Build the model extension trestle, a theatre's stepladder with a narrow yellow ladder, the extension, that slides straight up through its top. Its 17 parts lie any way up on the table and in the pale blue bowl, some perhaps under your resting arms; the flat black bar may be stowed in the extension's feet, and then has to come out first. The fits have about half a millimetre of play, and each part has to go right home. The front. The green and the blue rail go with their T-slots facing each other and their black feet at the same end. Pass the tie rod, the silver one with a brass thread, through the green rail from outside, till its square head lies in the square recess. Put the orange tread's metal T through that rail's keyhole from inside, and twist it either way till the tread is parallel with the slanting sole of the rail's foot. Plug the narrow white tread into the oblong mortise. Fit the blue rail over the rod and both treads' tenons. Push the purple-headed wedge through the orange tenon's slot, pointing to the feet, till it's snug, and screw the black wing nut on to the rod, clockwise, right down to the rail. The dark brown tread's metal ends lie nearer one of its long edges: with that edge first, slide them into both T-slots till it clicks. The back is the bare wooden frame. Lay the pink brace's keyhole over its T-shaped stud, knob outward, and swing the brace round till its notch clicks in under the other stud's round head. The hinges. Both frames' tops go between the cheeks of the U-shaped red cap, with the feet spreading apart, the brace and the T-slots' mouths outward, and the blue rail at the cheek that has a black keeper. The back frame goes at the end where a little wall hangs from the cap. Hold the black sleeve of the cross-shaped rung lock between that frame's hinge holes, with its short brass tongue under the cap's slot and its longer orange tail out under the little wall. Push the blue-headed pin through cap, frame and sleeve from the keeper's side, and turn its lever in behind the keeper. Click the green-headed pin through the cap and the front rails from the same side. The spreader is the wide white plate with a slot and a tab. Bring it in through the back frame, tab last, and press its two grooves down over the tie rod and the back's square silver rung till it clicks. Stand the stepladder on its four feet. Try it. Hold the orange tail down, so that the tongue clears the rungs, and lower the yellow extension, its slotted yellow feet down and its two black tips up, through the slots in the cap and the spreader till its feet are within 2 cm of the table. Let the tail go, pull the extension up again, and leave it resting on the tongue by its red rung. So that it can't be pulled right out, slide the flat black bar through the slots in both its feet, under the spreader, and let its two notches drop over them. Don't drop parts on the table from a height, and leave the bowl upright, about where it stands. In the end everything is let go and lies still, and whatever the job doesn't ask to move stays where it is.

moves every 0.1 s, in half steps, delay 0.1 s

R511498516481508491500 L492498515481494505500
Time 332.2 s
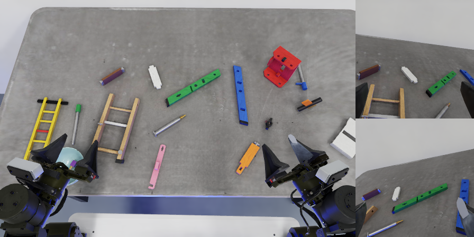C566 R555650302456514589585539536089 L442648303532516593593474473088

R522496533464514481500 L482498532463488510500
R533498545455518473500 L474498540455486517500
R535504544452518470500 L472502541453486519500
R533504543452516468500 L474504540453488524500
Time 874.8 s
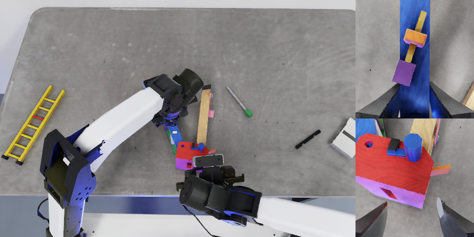C566 R519678296488582557599506512048 L491683335491596528593498536026

R594480600487480504490 L485502500
R585506611502474508491 L485502500
R574518616515472510495 L485502500
R574526616529472507500 L487500499
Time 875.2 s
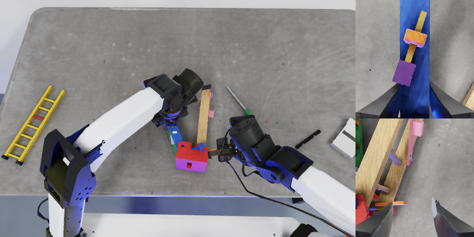C566 R535679316469582548594519528035 L491683335491596528593498536026

R579532613537476504500 L487500499
R589540602543480498500 L485502500
R595546594546484495500 L485502500
R599554578547488489500 L487500499
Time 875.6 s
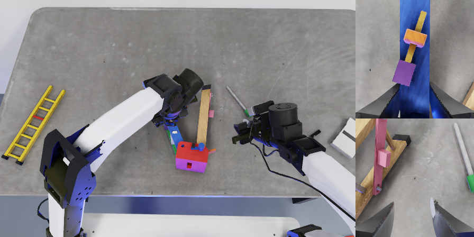C566 R549690332457569558587517546035 L491683335491596528593498536026

R599558566548490487500 L487502499
R573552554538496487500 L485502500
R551542548530500488500 L485500500
R532518533520504488500 L487500499
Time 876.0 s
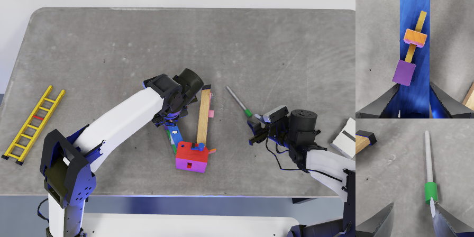C566 R557699339453559566584507554035 L491683335491596528593498536026

R528506519509508489500 L487502499
R527500513504510491500 L485502500
R525504510502512491500 L485502500
R527506509500512492500 L487500499
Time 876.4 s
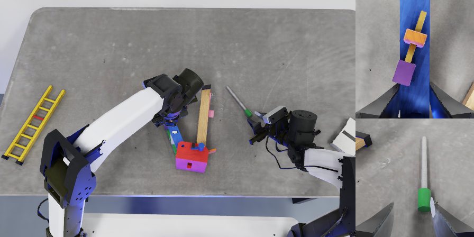C566 R558700341452557567583503556035 L491683335491596528593498536026

R527506509500512492500 L487502499
R527506509500512492500 L485502500
R527506509500512494500 L485500500
R527506509500512494500 L487500499
R521504507500510494500 L487502499
R519502507502510493500 L485502500
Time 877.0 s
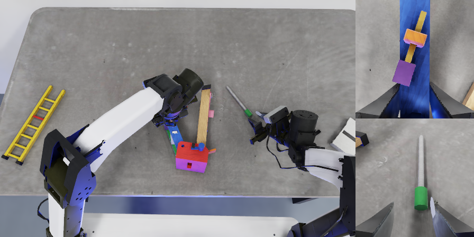C566 R559700341453557568584503555035 L491683335491596528593498536026

R519502507500510494500 L485502500
R518504505500510494500 L485502500
R518504505500510494500 L487500499
R516504506500510494500 L487500499
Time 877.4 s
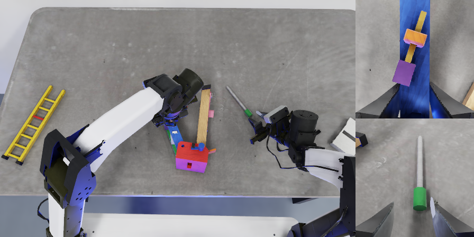C566 R559700341454557568584503555035 L491683335491596528593498536026

R516504506500508494500 L485502500
R516504506500508494500 L485502500
R518504505500508494500 L487502499
R518504505501508496500 L487500499
R516504506501508496500 L485500500
R516504506501508496500 L485502500
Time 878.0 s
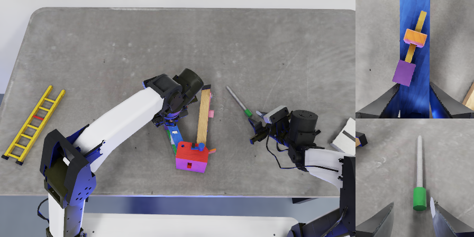C566 R559700341454557568584502554035 L491683335491596528593498536026

R516504504500508494500 L485502500
R516504504498508494500 L487502499
R516504504498508494500 L487502499
R516506504498508494500 L485502500
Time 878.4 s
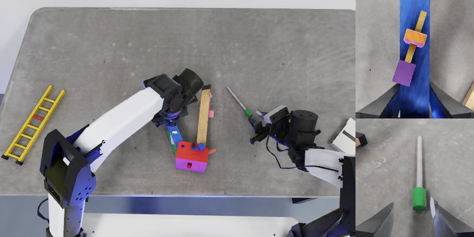C566 R559700341454557568584503554035 L491683335491596528593498536026

R516504506501508496500 L485500500
R516502506501508496500 L485500500
R513512517500510494500 L485502500
R511520526500510494500 L487502499
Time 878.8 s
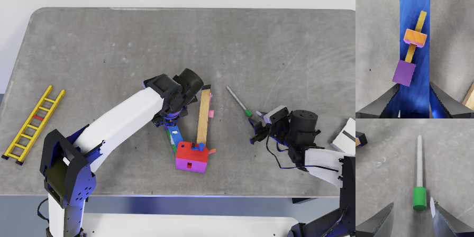C566 R559700341454557568584502555035 L491683335491596528593498536026

R510520528502510493500 L487500499
R511516526502510493500 L485500500
R513514523502510493500 L485502500
R514514521501512496500 L485502500
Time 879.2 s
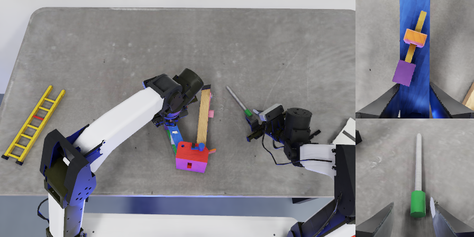C566 R557704345455557568584501555035 L491683335491596528593498536026

R515510517501512496500 L485500500
R513510515501510496500 L487502499
R513512515501510496500 L487502499
R513514515501510496500 L485500500
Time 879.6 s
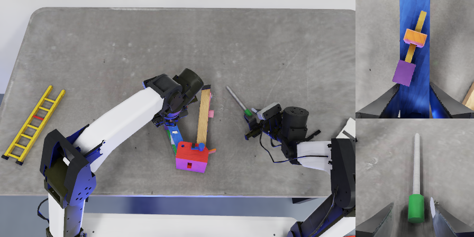C566 R557706347455557568584501554035 L491683335491596528593498536026

R514508515500510494500 L485500500
R515504510500510494500 L485502500
R517504508501510496500 L485502500
R518506505499510496500 L485500500
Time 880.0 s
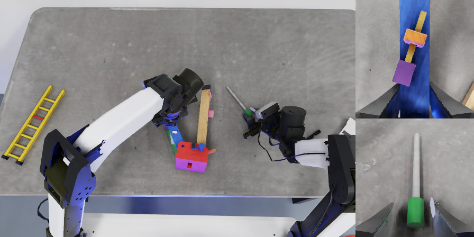C566 R556706348455557569584501554035 L491683335491596528593498536026

R518504505499510496500 L485502500
R518506503499508496500 L485502500
R518506503499508496500 L485500500
R518504505501508496500 L487500499
R518504505500510494500 L485502500500500506490
R518504505500510494500 L485502500
R518506505498510494500 L485500500502502506490
R516504504499508496500 L485500500502502506490
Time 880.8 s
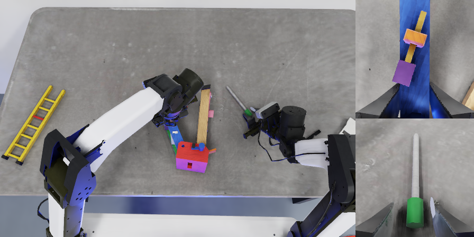C566 R556706348456557569584501554035 L491683334492596528593498537026

R516504504499508496500 L485500500500502506490
R516504506501508496500 L485502500500502506490
R516504506501508496500 L485502500500502506490
R516504506501508496500 L485502500500502506490
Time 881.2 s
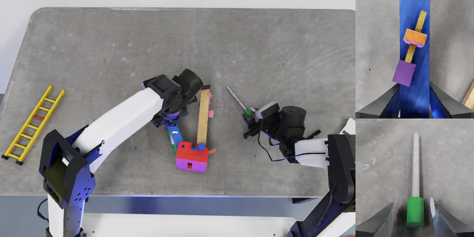C566 R556706348456557569584501554035 L491683334492596528593497537026

R516504504501508496500 L485500500500502506490
R516504504501508496500 L485500500500502506490
R516504504499508496500 L485502500500500506490
R516504504499508496500 L485502500500500506490
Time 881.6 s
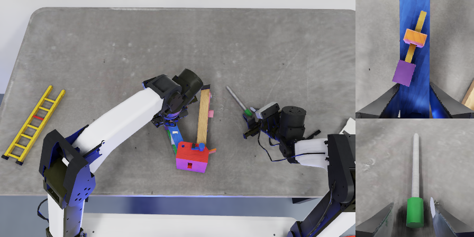C566 R556706348456557569584501554035 L491683334492596528593497537026

R516504504499508496500 L485500500500502508490
R516504506501508496500 L485500500500502508490
R516504506501508496500 L485500500500502508490
R516502506501508496500 L485500500500502508490
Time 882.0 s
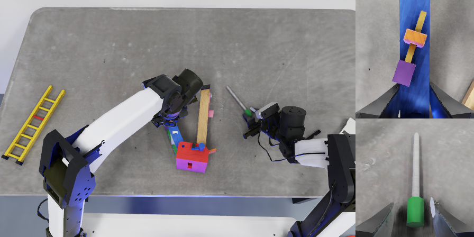C566 R556706348455557569584501554035 L491683334492596528593497537026

R516504504499508496500 L485500500500502508490
R516504504499508496500 L488500501
R516504504499508496500 L492500500
R516502506501508496500 L492500502
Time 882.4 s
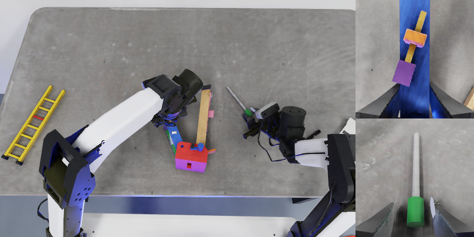C566 R556706348456557569584501554035 L490683334491596528593499536026

R516502506501508496500 L492500502
R516502504501508496500 L492500502
R516502504501508496500 L492502502
R518506505499508496500 L492500502
R519512507499508496500 L494500502
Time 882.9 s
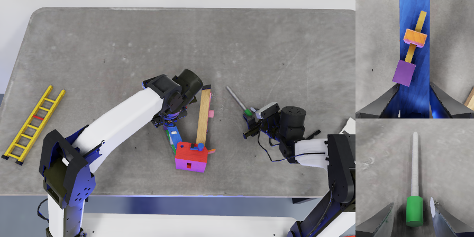C566 R557707348456557569585500553035 L490683334490596528593499536026

R518510505499508496500 L494502502
R516506504501506496500 L494500502
R514502506501506496466 L494500502
R514502504501506496466 L494500502
